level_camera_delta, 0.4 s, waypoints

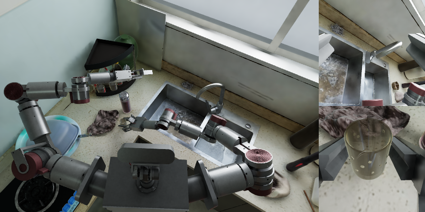R -215 1142 598, -74 58 35, 43 0 90, 47. L -47 778 695, 78 41 47, 59 -73 -35, 82. Camera 1200, 2 84 54, 100 -2 0

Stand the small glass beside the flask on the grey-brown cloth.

R498512501500499501486 L500500500500500500501
